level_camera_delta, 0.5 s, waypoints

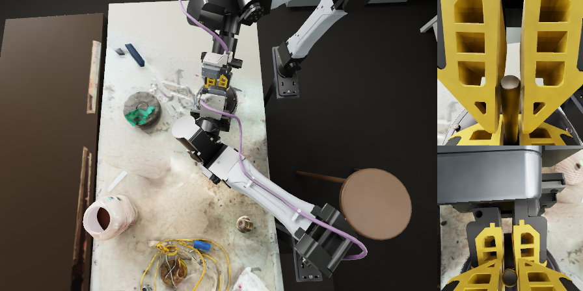R -7 591 266, -19 56 -81, -97 0 23, 8. L -6 624 267, 18 28 94, 98 -1 -18, 7. Camera 854, 0 98 20, 100 0 0

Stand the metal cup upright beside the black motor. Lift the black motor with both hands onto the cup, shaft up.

R508520521503498497492 L506524524494493500493
